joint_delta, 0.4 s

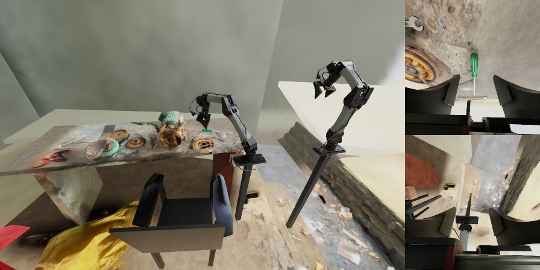R joints -10 86 111 -87 -6 -11, 280 -347 314, 48 3 -88, 4 -100 -1, 87. L joints 27 139 128 -72 -7 -41, 423 524 65, 5 17 -98, 93 -37 -1, 87. Camera -780 768 769, 82 -14 -55, -17 -99 0

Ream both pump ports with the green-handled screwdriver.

L499500497504500498473
